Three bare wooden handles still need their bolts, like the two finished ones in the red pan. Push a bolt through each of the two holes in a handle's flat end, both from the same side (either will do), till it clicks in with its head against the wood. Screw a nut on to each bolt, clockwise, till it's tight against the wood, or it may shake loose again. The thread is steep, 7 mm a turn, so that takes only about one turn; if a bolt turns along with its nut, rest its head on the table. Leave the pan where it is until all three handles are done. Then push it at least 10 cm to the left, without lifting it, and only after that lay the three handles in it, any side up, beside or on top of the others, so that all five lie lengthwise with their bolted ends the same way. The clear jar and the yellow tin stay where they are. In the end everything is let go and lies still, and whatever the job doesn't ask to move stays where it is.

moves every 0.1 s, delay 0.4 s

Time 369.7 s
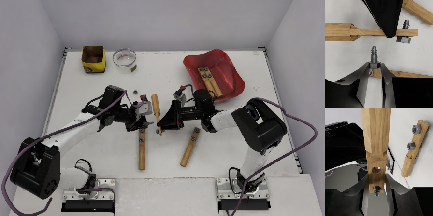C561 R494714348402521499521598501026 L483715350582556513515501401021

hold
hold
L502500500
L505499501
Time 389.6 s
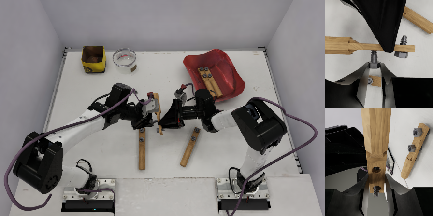C561 R494713349402519500519598504026 L489713352582556513516500401021

R501504499497501498490 L499504500
R501503499497501498490 L497503500
R501503500 L497502501
R501502500 L496502501
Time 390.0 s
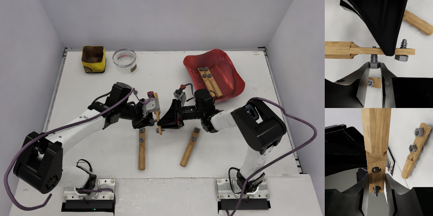C561 R494713348402519499519598504026 L490713352582555512515500401021

L496502501
L496502501
L496502501
L497502501
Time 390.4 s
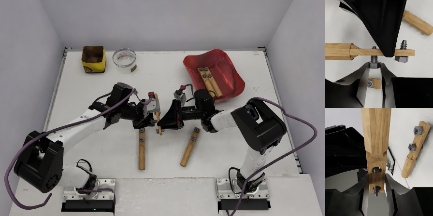C561 R494714348402520499520598502026 L490713351582556512514500401021

L498501500
L498500500
L498500500
L498500500
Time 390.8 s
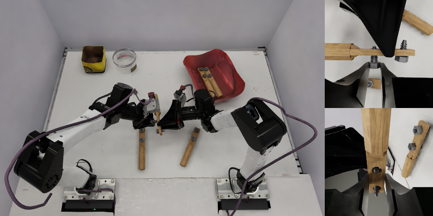C561 R494714348402521499521598501026 L490714351582555512514500401021

L498500500
L498500500
L498500500
L498500500
